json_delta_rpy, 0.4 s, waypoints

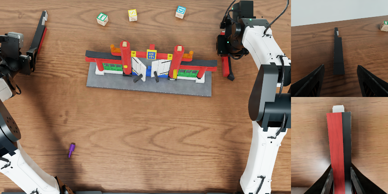R 518 -260 18, 26 -1 -97, 0 -100 1, 24. L 484 427 70, 86 -16 -49, -20 -98 -3, 60. Camera 31 37 885, 33 -1 -94, 1 -100 1

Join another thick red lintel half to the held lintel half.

{"right": {"grip": 0.12}, "left": {"position": {"x": 8.2, "y": 2.4, "z": -26.4}, "rotation": {"roll": -1.1, "pitch": 0.8, "yaw": 2.3}, "grip": 0.65}}
